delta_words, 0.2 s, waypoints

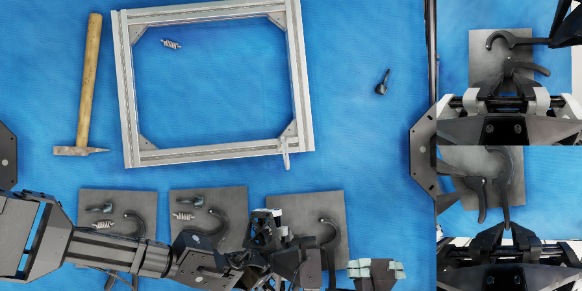R 220 800 -253, -14 98 15, 99 15 -4, 11. L 138 809 -165, 59 81 4, 7 0 -100, 19. Camera 836, 1 100 3, 100 -1 0

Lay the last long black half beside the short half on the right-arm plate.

R down 2 away 2 tipaway 1 close 11 L close 19
